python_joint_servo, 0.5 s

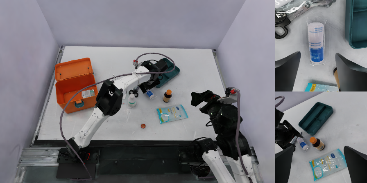R joints 14 16 37 -33 14 28, 205 -280 267, 98 -1 -19, -8 -90 -42, 86. L joints -47 142 132 -67 -22 -79, 381 -57 66, 41 11 -91, 54 -83 14, 63. Camera -185 39 940, 52 -3 -85, -1 -100 3
right.servo_j([0.247, 0.284, 0.652, -0.568, 0.244, 0.491])
right.gripper.move(0.086)
left.servo_j([-0.818, 2.472, 2.299, -1.177, -0.376, -1.381])
left.gripper.move(0.063)

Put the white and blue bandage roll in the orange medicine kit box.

left.servo_j([-0.819, 2.497, 2.217, -1.056, -0.372, -1.401])
left.gripper.move(0.062)
